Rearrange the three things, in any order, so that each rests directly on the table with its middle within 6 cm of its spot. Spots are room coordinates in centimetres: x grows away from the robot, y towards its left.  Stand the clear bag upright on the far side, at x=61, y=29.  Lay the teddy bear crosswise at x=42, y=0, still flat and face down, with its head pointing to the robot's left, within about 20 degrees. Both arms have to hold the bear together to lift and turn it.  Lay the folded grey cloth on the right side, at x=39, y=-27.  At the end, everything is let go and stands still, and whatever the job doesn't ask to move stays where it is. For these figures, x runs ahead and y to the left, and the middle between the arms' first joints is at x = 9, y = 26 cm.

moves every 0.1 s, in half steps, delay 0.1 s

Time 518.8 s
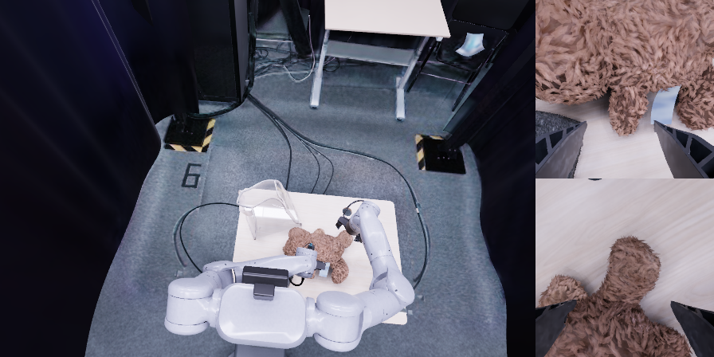C561 R601856371495600503581506442079e610772292 L554858338519596523596487474059e465796309

R416440428499494498492 L368478527506502500506e375500483
R399478421499492498487 L360484528507504502507e369490479
R396506418499494498490 L362484527509504501500
R393540414497492499486e497510484 L361484525511506503506
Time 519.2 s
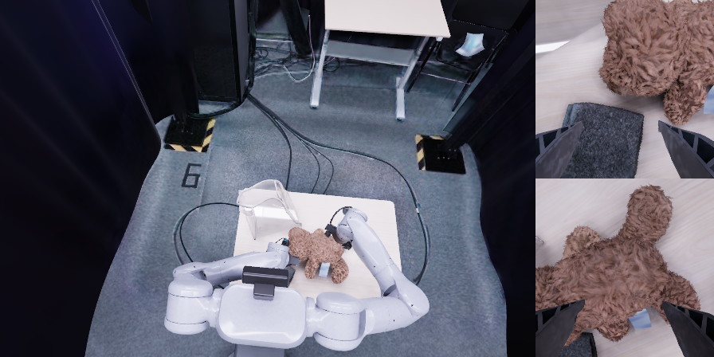C561 R583847357497600503583504444064e616768284 L528853343519595526595489470068e440795306

R399558419497492499491e489522491 L360484528513506502500
R397562421496492501487 L360482528513506502506
R392562423496492501491 L357484527514506504505
R389560422496492501489 L357484527514506504505
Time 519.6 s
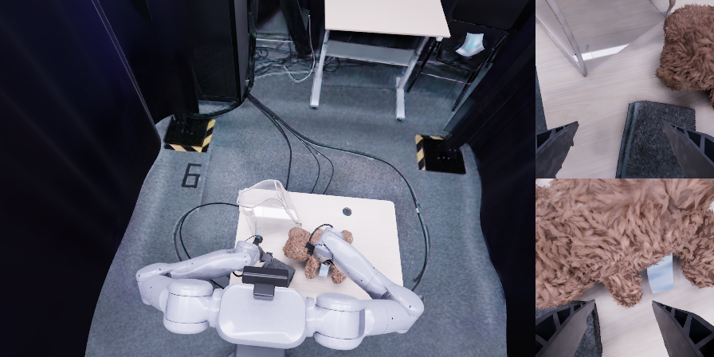C561 R561859339500600502585501447045e612774281 L497849349520591535593493464076e411780300

R388558420496492501493 L355484527514506504500e400394450
R399550427496492501493 L367484525516506505500e420396452
R407544433497494503500 L382488519514504504500
R435530455 L420492511508504504500
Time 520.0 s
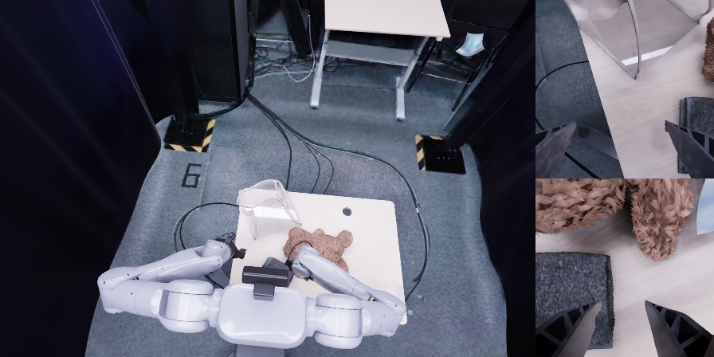C561 R544869326501600501587500451036e605783280 L474846353521588543591498459079e395763293

R457520470498496501500e483512512 L444494509506502505500
R482508491e495502516 L479496507
R492500502 L492498502
R498498507
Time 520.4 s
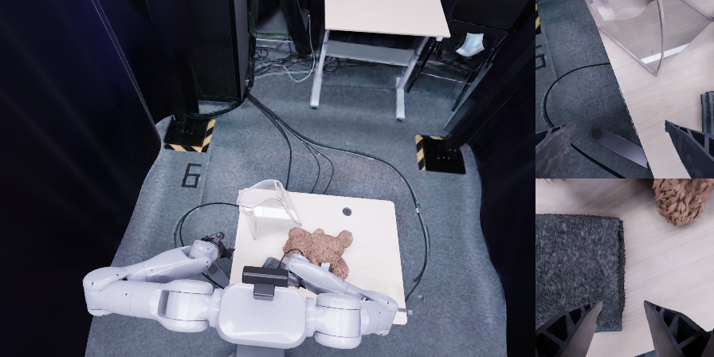C561 R537872321501600499588499453035e601786281 L465845354520587545591501458079e391754291

R497500503
hold
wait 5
R499518504
R499534509
